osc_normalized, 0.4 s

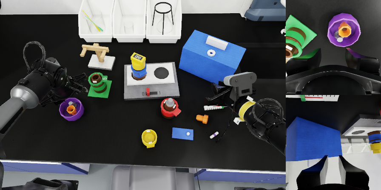R 340 -208 137, 82 31 -48, -30 95 9, 22. L 310 304 113, 25 20 -95, -64 76 -1, 48. Camera -9 4 697, 48 6 -87, 4 -100 -4

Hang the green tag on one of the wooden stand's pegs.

[0.000, 0.000, 0.000, 0.000, 0.000, 0.000, 0.48, 0.159, -0.066, 0.108, 0.079, -0.087, 0.065, -0.92]
